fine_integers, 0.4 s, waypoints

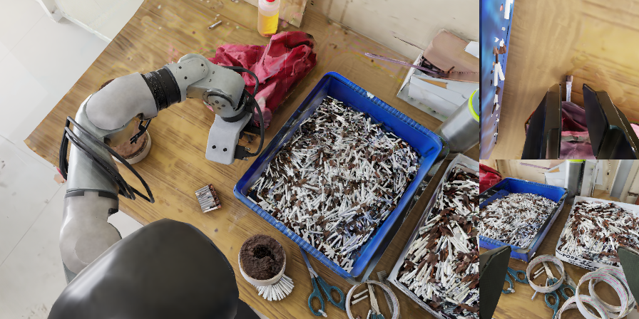R 176 -261 218, 85 45 -26, 46 -89 -1, 82. L 318 180 35, 9 -15 -99, -43 89 -17, 17. Camera 102 -44 756, 23 26 -94, 71 -70 -2
17595,-26118,21757,-22200,-5419,-16950,8180,31830,18016,3468,-6881,29995,-2537,1736

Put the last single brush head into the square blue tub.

17597,-26118,21769,-22203,-5428,-16957,8180,32701,17944,1918,-6901,30010,-2603,1676
